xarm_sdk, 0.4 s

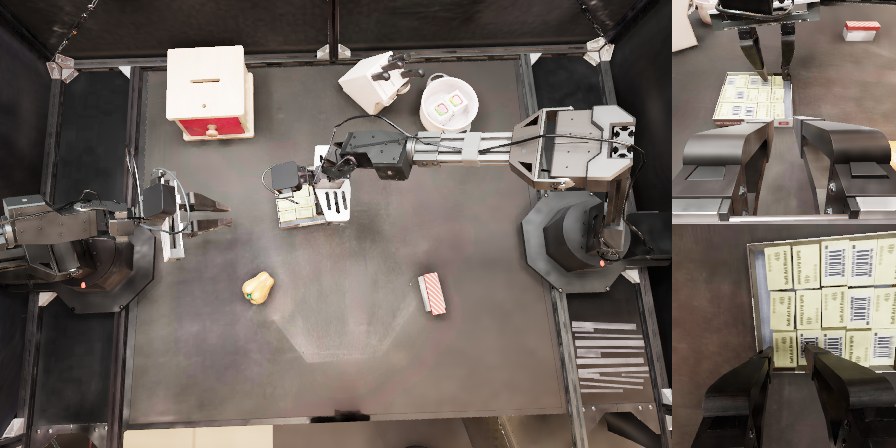R 89 37 34, -15 29 -95, 99 11 -12, 24. L 55 205 123, 10 -90 -43, -99 -11 1, 13. Camera -146 15 917, 22 -1 -98, -4 -100 0
right.set_servo_cartesian([89.2, 36.9, 33.6, -172.5, -17.5, 94.1])
right.set_gripper_position(343)
left.set_servo_cartesian([54.6, 205.5, 123.1, 178.7, -64.8, -82.2])
left.set_gripper_position(193)

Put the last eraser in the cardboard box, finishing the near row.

right.set_servo_cartesian([90.3, 23.6, 62.0, -173.4, -19.5, 93.9])
right.set_gripper_position(322)
left.set_servo_cartesian([54.7, 205.6, 123.0, 178.6, -64.8, -82.3])
left.set_gripper_position(202)
